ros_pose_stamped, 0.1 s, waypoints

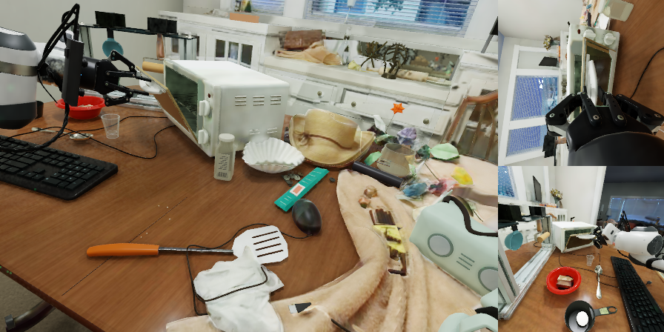R 590 -54 159, 77 -60 -22, -20 10 -97, 32. Camera 21 -638 352, 81 37 -45, 47 -88 11
pose: {position: {x: 0.5897, y: -0.0540, z: 0.1593}, orientation: {x: -0.358, y: 0.694, z: -0.568, w: 0.260}}
gripper: {position: 0.0320}

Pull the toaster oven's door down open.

pose: {position: {x: 0.5871, y: -0.0542, z: 0.1560}, orientation: {x: -0.350, y: 0.700, z: -0.567, w: 0.257}}
gripper: {position: 0.0878}
